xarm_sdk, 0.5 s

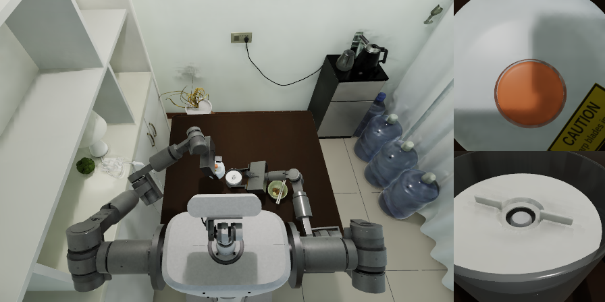R 492 -40 39, 16 90 -41, 98 -18 -1, 88. L 492 54 143, 1 -24 -97, -100 0 -1, 88. Camera -175 -11 1306, 56 1 -83, -1 -100 -2
right.set_servo_cartesian([491.6, -40.2, 39.0, -179.2, -65.7, 79.1])
right.set_gripper_position(800)
left.set_servo_cartesian([492.1, 54.3, 142.9, -179.3, -13.6, -90.4])
left.set_gripper_position(796)

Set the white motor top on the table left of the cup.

right.set_servo_cartesian([490.3, -37.5, 38.9, -179.2, -65.7, 79.2])
right.set_gripper_position(740)
left.set_servo_cartesian([489.2, 86.4, 59.8, -179.6, -13.5, -90.2])
left.set_gripper_position(765)
